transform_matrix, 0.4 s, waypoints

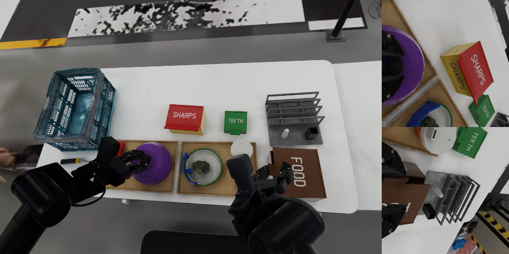R 320 -334 146, 64 -41 -65, 1 -84 54, 43. L 374 94 93, 52 -39 -76, -60 -80 0, 29. Camera 143 -205 858, 41 16 -90, 4 -99 -16
right matrix: 0.771 0.009 0.636 0.320 0.350 -0.841 -0.412 -0.334 0.532 0.541 -0.652 0.146; gripper: 0.043
left matrix: 0.612 -0.599 0.516 0.374 -0.457 -0.800 -0.388 0.094 0.645 0.002 -0.764 0.093; gripper: 0.029

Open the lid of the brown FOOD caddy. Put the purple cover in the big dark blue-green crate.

right matrix: 0.766 -0.001 0.643 0.322 0.296 -0.887 -0.354 -0.367 0.571 0.461 -0.679 0.199; gripper: 0.042
left matrix: 0.613 -0.599 0.516 0.376 -0.455 -0.801 -0.389 0.094 0.646 0.004 -0.763 0.093; gripper: 0.000
